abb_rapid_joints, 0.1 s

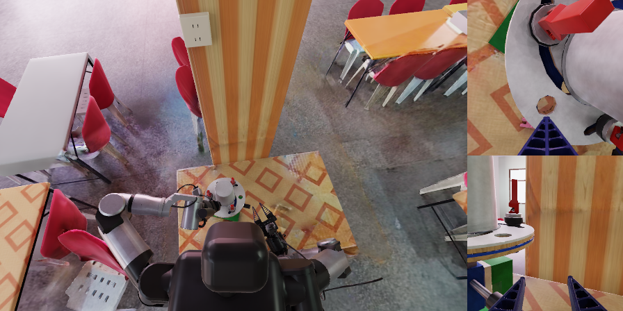R joints -30 -50 99 -90 99 81 51, 335 -134 210, 86 46 21, 46 -88 6, 40. L joints -87 66 -80 -138 67 69 -37, 302 84 266, 30 -17 -94, 43 -86 29, 0. Camera 37 -32 1314, 48 2 -88, 0 -100 -2
T_ROB_R: MoveAbsJ [-29.5,-49.9,99.0,-90.5,99.5,81.4,51.5], vmax, fine, tool0;
T_ROB_R: g_MoveTo 39.8;
T_ROB_L: MoveAbsJ [-86.5,66.4,-79.6,-138.1,66.8,68.9,-37.1], vmax, fine, tool0;
T_ROB_L: g_MoveTo 0.0;

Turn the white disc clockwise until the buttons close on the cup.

T_ROB_R: MoveAbsJ [-29.7,-49.0,99.9,-89.5,100.7,81.1,52.4], vmax, fine, tool0;
T_ROB_R: g_MoveTo 39.3;
